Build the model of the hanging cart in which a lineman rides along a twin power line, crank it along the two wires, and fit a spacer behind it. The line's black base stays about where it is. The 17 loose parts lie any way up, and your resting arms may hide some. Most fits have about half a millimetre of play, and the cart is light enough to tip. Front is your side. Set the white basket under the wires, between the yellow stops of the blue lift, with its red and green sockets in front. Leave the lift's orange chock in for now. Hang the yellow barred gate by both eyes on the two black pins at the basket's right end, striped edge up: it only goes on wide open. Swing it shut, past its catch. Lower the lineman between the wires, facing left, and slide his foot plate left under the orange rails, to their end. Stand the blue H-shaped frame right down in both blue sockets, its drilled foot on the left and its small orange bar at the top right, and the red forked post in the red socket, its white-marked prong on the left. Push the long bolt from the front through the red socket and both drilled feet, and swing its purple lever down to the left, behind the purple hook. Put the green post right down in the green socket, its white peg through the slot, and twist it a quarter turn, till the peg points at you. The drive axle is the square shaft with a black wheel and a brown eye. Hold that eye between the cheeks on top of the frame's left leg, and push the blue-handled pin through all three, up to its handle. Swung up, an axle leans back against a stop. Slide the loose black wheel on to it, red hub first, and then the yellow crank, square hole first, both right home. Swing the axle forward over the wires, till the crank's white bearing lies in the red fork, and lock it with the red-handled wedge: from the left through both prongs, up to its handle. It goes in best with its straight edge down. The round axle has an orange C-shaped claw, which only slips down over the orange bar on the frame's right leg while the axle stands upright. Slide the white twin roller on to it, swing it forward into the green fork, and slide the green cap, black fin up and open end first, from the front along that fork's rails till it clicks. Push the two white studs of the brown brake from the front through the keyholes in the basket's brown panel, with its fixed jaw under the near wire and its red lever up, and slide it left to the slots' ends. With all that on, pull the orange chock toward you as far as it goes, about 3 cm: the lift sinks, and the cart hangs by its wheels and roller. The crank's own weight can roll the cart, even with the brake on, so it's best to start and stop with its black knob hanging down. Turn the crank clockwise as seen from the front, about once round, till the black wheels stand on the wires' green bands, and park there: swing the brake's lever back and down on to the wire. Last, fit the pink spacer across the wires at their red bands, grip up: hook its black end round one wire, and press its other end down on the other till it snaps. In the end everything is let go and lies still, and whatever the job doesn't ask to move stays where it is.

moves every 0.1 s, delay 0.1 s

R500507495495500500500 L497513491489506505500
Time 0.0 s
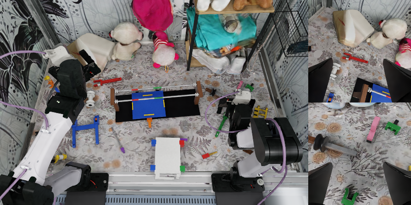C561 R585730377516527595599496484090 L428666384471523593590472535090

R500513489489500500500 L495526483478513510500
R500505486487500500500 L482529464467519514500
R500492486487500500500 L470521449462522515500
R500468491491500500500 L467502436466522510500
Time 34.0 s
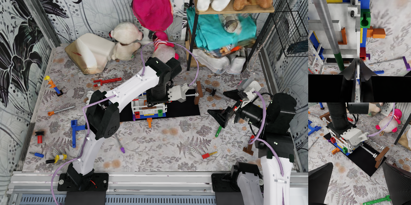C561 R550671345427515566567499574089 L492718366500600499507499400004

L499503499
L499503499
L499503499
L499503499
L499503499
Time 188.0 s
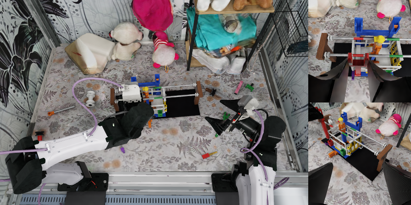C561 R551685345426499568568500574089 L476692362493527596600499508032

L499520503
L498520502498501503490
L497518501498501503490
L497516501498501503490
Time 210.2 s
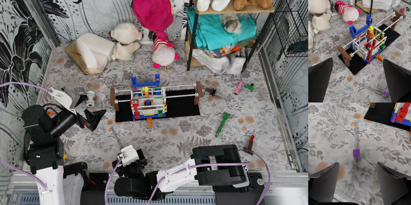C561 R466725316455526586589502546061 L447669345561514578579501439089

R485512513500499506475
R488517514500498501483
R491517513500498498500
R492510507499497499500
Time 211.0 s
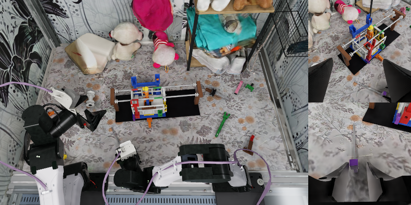C561 R463731323457524587590502544031 L447670345561515578579501439089

R496501497498497501500
R496501497498497501500
R496501497498497500500
R497501498499498500468
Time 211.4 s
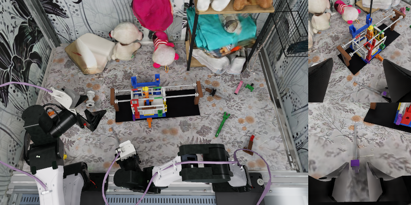C561 R463731323456524587589503545031 L447670345561515578579501438089

R498501498499498500468
R499500499499499500480
R500500499500500500487
R500500500500500500487
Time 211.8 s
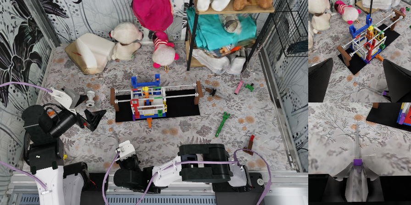C561 R462731323455524586589503546013 L447669345561514578579501438089

R500500500500500500487
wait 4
R505498500499501496490
R510497500499501493490
R520491497497506492490
R529486495495510492490
R534484493495513494490
R536484493496516496490
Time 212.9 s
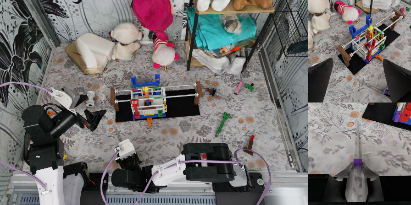C561 R465730322459530586590500543013 L447669345561514578579501439089

R534485493498516498490
R531485494500516499490
R530485497502515499490
R529484499504514499490
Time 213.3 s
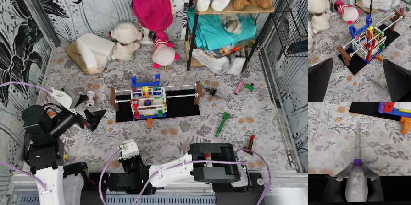C561 R470729320471536589595501531013 L447669345561514578579501439089

R526484501506513499490
R524484502507513499490
R521485503509512499490
R520489505510511498490
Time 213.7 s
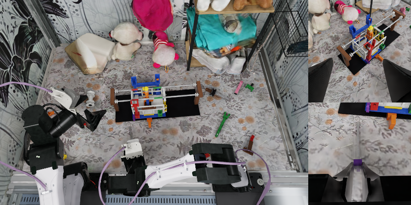C561 R474725319480537591598503520013 L447669345561514578579501439089

R521492507511510497490
R520492508512509496490
R516490509513508497490
R513488510513507498490
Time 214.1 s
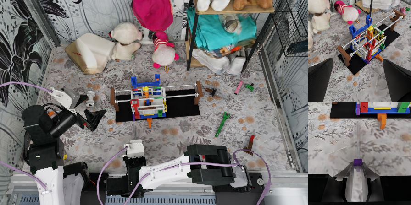C561 R477725320489534593599503511013 L447669345561514578579501438089

R510488509513505498490
R507489508512503498490
R504489506511502498490
R503490505510501498490
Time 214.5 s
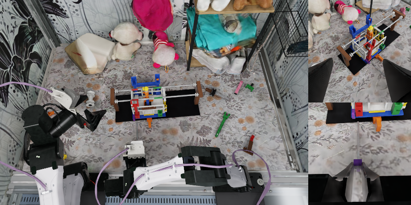C561 R478725321494530595600503506013 L447669345561514578579501438089

R504490504509500498490
R505490504508500497490
R506490504508499497490
R506490504508499496490
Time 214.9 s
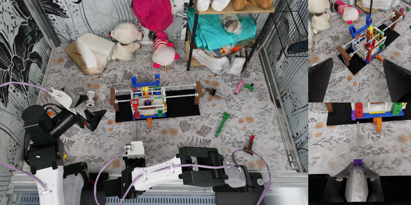C561 R478725322494528596600505504013 L447669345561514578579501438089

R505491503507499497490
R505493502505499497490
R504496501503500498490
R503499500
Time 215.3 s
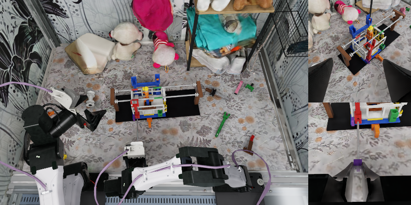C561 R478723323495523597600503505013 L447669345561514578579501438089

R502500500
hold
R499502500
R499502499
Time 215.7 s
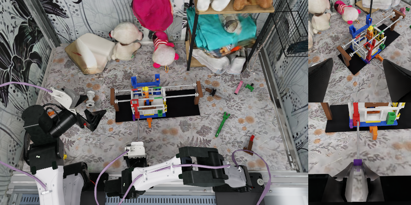C561 R479722323495522597600501505013 L447669345561514578579501438089

R499502499
R499502499
R499502500
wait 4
R498501500
R496502501499499500490
R495502502498498500490
R495502503497498499490
R499502505497498498490
R503501506496499498490
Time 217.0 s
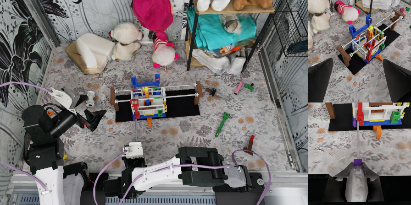C561 R477723323493522597600501507013 L447669345561514578579501438089

R506500508496500498490
R506496508496500500490
R506494506496500501490
R506492504497500501490
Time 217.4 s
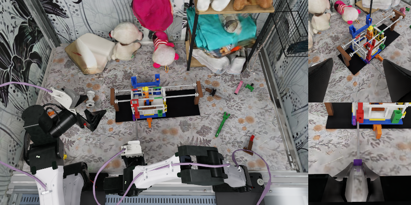C561 R477725325494524597600497507013 L447669345561514578579501438089

R504491503497500502490
R504491502497500502490
R504491502497500502490
R505491502498500503490
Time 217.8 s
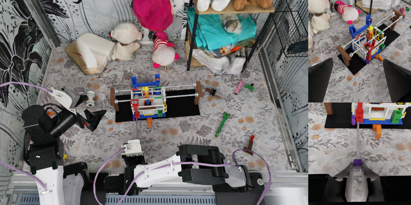C561 R478725325494525597600496508013 L447669345561514578579501438089

R504491502498500503490
R502495502
hold
R500504500
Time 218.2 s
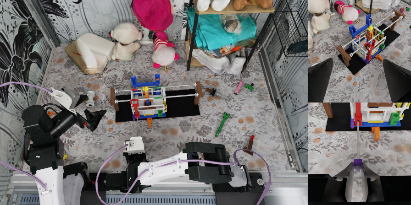C561 R479722326493526596600500507013 L447669345561514578579501438089

R501505500
R501503500
R501503500
R501502500
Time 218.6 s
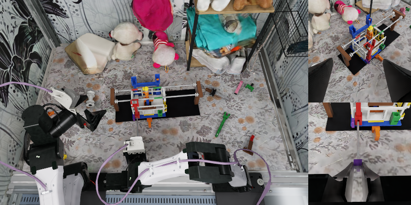C561 R479723326493527596600500508013 L447669345561514578579501438089

R501502500
R501502500
R501502500
hold
R500501500
R499501501
hold
R499501502
R499501503
R499501504
R499501504
R499500504
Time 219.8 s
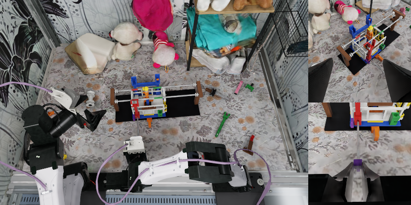C561 R479723326493527596600499508013 L447669345561514578579501438089

R499499504
R499499505
R499499506
R498499507
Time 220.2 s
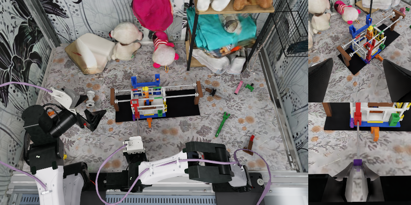C561 R479723326493526596600496509013 L447669345561514578579501438089

R498498508500502503490
R498497508500502503490
R499497509499502503490
R499497509499502503490
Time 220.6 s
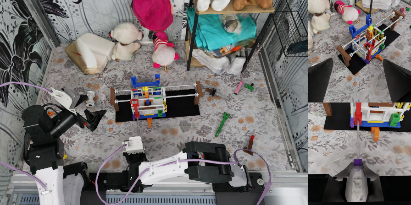C561 R479723326492526596599495509013 L447669345561514578579501438089

R499497509499502504490
R499497509499502504490
R499497507499502504490
R499497503
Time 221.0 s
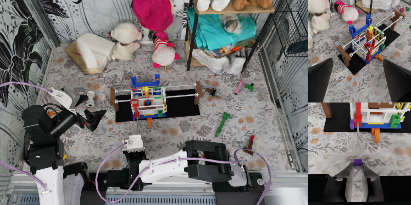C561 R479723328493526596600497508013 L447669345561514578579501438089

R500497500
R500497500
R500497500
R500497500
R500498500
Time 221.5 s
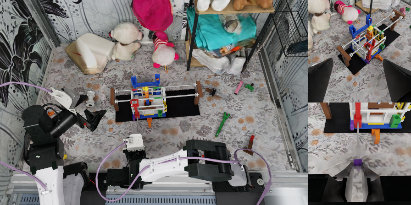C561 R478723329493526596600499507013 L447669345561514578579501438089

hold
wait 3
R499499501
R498499502
R498499505
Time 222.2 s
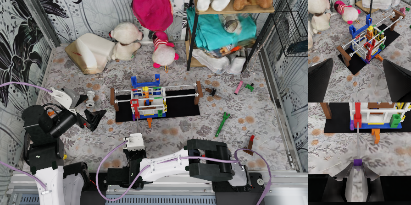C561 R479723329493527596600499507013 L447669345561514578579501438089

R497499507
R497499509
R497499510
R498499509
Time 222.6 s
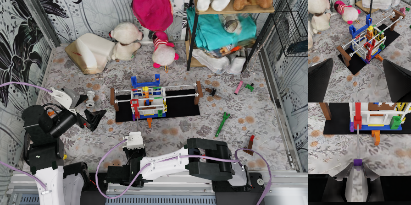C561 R478723330494527596600498507013 L447669345561514578579501438089

R498499509499500502490
R498499509
R499500509
R499500507500500500490
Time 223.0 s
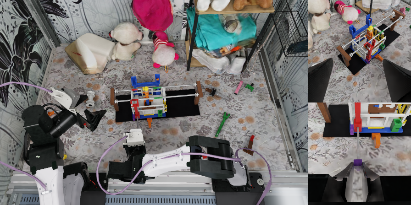C561 R478723333493528596600499507013 L447669345561514578579501438089

R499501505
R499501503
R500501503
R500501502
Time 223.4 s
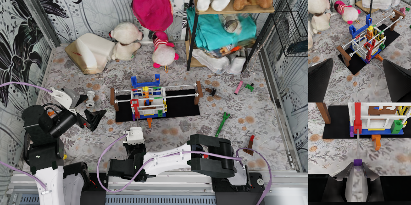C561 R478723334493528596600499508013 L447669345561514578579501438089

hold
hold
hold
hold
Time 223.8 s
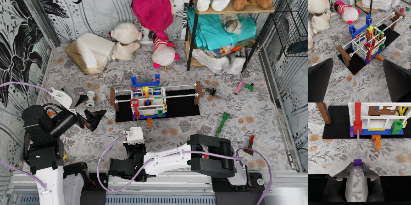C561 R478723334493528596600499508013 L447669345561514578579501438089

hold
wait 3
R498500502
R496500504
R495499509500500501490
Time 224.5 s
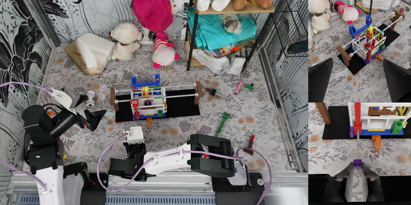C561 R478723335493528596600499507013 L447669345561514578579501438089

R494499512
R494499514
R495499514
R495499513
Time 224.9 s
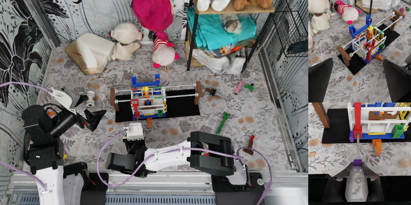C561 R478723339494528596600499506013 L447669345561514578579501438089

R496499512
R496499513
R496499513
R497499513
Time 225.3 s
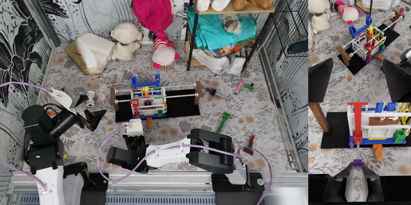C561 R477723343494527596600499506013 L447669345561514578579501438089

R498500512499499500490
R499500510
R499500507
R500500504
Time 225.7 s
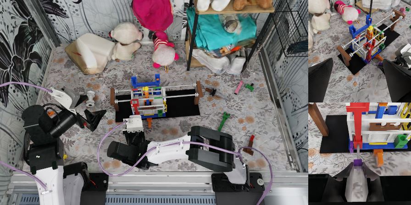C561 R477723346494527596600499506013 L447669345561514578579501438089

hold
hold
hold
hold
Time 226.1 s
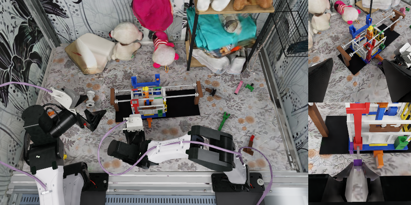C561 R477723347494527596600499507013 L447669345561514578579501438089

R498500503
R497499505
R496499510
R496499513
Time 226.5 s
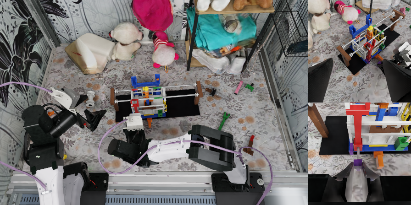C561 R477723348494528596600499507013 L447669345561514578579501438089

R496499516
R496500517
R496500517
R497500517
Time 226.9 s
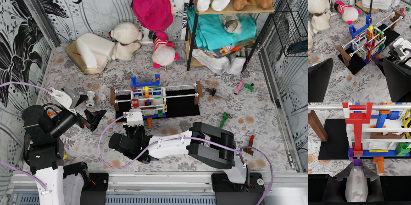C561 R477723352493529595600499508013 L447669345561514578579501438089

R497501515
R498501512
R498501508
R498502505
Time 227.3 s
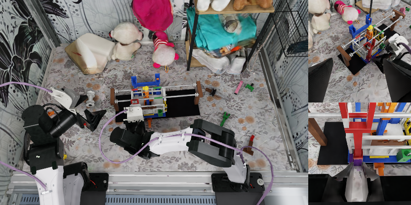C561 R477722356492530595600499509013 L447669345561514578579501438089

R498502504
R498502504
R498502504
R498502504
R498502504
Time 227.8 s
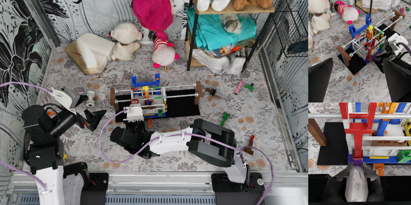C561 R477722356492530595600499509013 L447669345561514578579501438089

R498502503
R498501501
hold
hold
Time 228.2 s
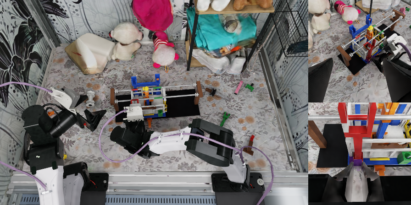C561 R477723357493528596600499508013 L447669345561514578579501438089

hold
hold
hold
hold
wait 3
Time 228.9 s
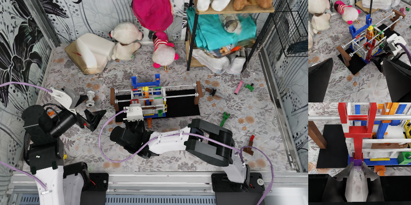C561 R477723357493528596600499507013 L447669345561514578579501438089

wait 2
R500499501
R500499502
R500499504
R499499505
R500499507
R500498508
R500498509
R500498509
R500498509
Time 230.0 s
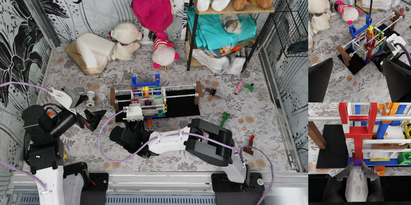C561 R477723358494528596600499507013 L447669345561514578579501438089

R500498508
R500498507
R500498507
R500498507
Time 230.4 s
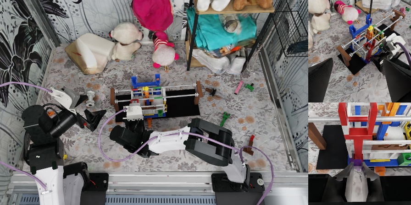C561 R477723358494528596600499507013 L447669345561514578579501438089

R500498506
R500499503
hold
hold
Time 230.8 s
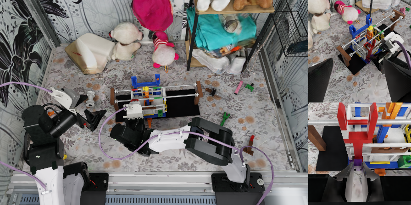C561 R477723359493529596600499508013 L447669345561514578579501438089

hold
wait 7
R504502499500500493490
R507505497500500486490
R507504497500500473490
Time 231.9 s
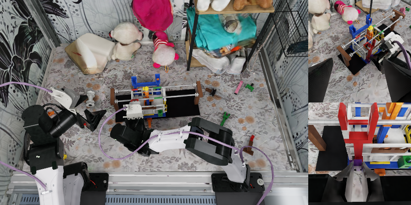C561 R477723359493529596600498508013 L447669345561514578579501438089

R507504497501501461490
R504504496502501454490
R503505496503501453490
R502505496503501454490
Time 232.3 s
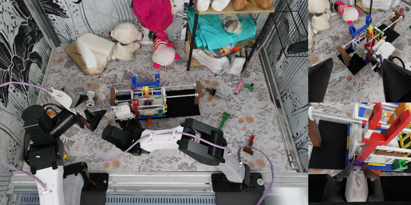C561 R474723359500528596596472508013 L447669345561514578579501438089

R502504496503501455490
R502504496502500455490
R501504497502500456490
R499506497502500460490
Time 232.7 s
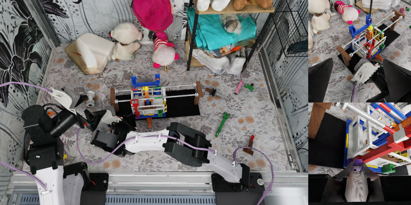C561 R471725359510523597579438507013 L447669345561514578579501438089

R497507497502500463490
R496506498502500474490
R494505498501500485490
R496503498500500493490
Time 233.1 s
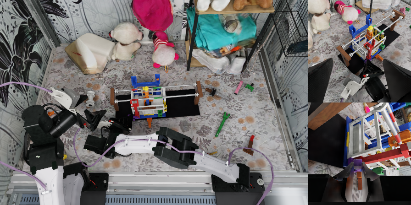C561 R468727359516516597556417504013 L447669345561514578579501438089

R497501498500499497490
R498501498
R498501498
R499501498
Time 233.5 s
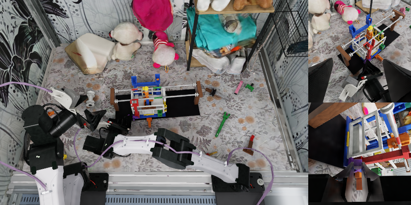C561 R468727359517514598551414504013 L447669345561514578579501438089

R499500497
R499500497
R499500498
R499500498
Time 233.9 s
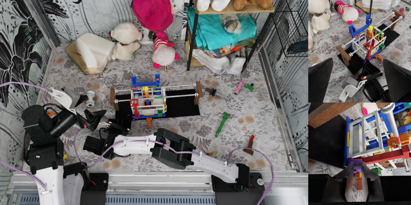C561 R468728359517513598551414503013 L447669345561514578579501438089

R499500498
R499500498
R499500498
R499500498
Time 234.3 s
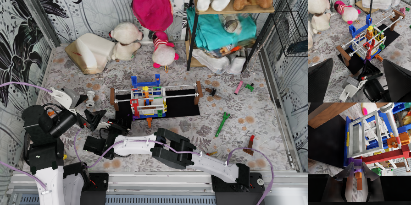C561 R468728359517513598551414502013 L447669345561514578579501438089

R499500498498500501515
R499500498498500501515
R499500498498500500514
R500497499
